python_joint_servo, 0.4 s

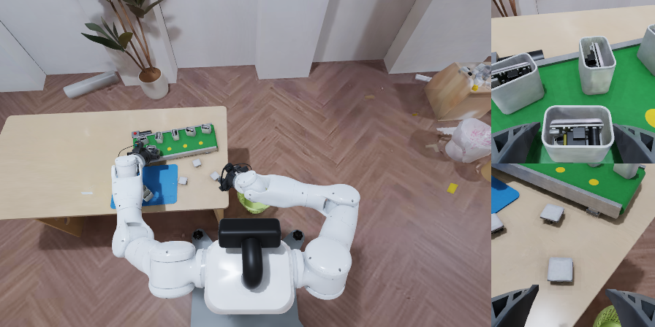R joints -32 -62 4 -108 89 33 -46, 427 96 123, 53 47 -71, 68 -74 2, 58. L joints 65 -47 -80 -56 -27 31 -26, 586 475 70, 76 -7 -65, -9 -100 0, 60. Camera -83 3 1227, 46 1 -89, 0 -100 -1
right.servo_j([-0.562, -1.073, 0.065, -1.886, 1.559, 0.577, -0.798])
right.gripper.move(0.058)
left.servo_j([1.134, -0.818, -1.403, -0.983, -0.468, 0.540, -0.445])
left.gripper.move(0.060)

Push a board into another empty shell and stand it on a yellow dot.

right.servo_j([-0.569, -1.080, 0.070, -1.891, 1.568, 0.574, -0.813])
left.servo_j([1.137, -0.818, -1.404, -0.990, -0.467, 0.543, -0.445])
left.gripper.move(0.061)
